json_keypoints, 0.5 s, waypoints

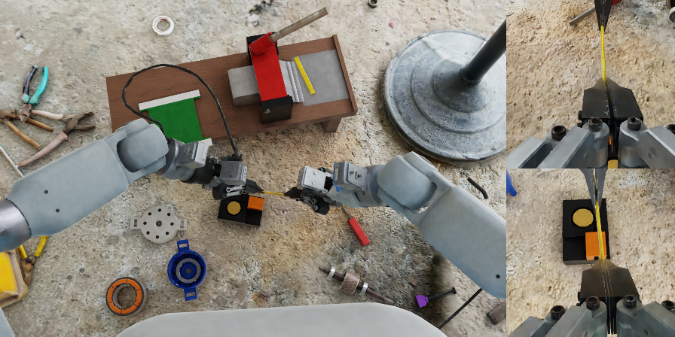R 362 -79 155, 15 63 -76, 97 -22 1, 2. L 373 -23 154, -14 -73 -67, -98 19 -1, 2. Camera 104 7 1197, 29 -2 -96, -5 -100 0
{"right": {"points": [343.7, -155.1, 245.9, 351.5, -77.0, 154.5, 372.4, -81.8, 154.8]}, "left": {"points": [389.6, 65.1, 233.9, 362.3, -20.8, 153.8, 383.6, -24.9, 153.9]}}

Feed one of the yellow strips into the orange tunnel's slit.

{"right": {"points": [342.7, -154.8, 246.4, 351.0, -76.8, 155.1, 370.5, -81.2, 155.2]}, "left": {"points": [389.3, 65.0, 233.9, 351.1, -18.7, 153.8, 394.2, -27.2, 154.1]}}
